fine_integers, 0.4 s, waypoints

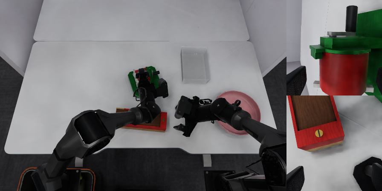R 249 -152 87, 16 47 -87, 94 -33 0, 86. L 424 -2 95, 87 11 -48, -46 -16 -87, 88. Camera -4 -4 876, 41 0 -91, 0 -100 0
24888,-15208,8669,-22630,-16092,-6011,8566,42355,-198,9482,-17292,13740,-9184,8782

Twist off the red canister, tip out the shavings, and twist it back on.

24891,-15201,8689,-22631,-16092,-6016,8626,44865,124,7852,-17408,13790,-9171,8946
